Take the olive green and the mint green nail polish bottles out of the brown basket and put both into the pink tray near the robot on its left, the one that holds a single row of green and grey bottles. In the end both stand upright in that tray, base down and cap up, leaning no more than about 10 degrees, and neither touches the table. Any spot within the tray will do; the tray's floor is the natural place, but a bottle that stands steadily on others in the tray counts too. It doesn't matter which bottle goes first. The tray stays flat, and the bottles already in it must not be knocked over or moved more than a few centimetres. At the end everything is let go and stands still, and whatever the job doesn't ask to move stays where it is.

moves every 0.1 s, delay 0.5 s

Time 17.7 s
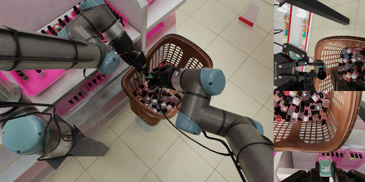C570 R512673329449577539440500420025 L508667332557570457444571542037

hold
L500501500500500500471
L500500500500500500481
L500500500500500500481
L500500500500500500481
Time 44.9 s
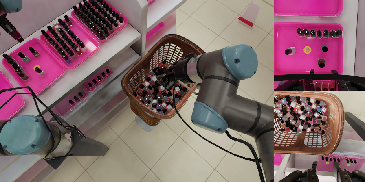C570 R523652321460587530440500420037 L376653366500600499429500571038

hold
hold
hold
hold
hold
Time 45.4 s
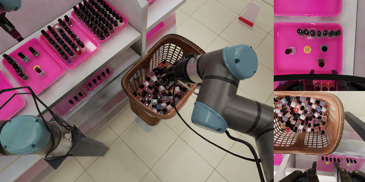C570 R523652321460587530440500420037 L376652366500600500429500571038

hold
hold
hold
hold
hold
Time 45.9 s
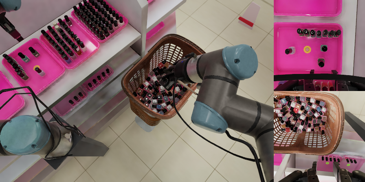C570 R523652321460587530440500420037 L376652367500600500429500571038

hold
hold
hold
hold
hold
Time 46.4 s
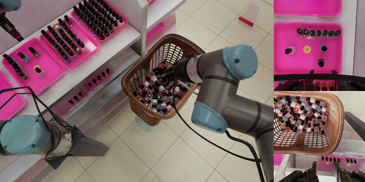C570 R523652321460587530440500420037 L376652367500600500429500571038

done
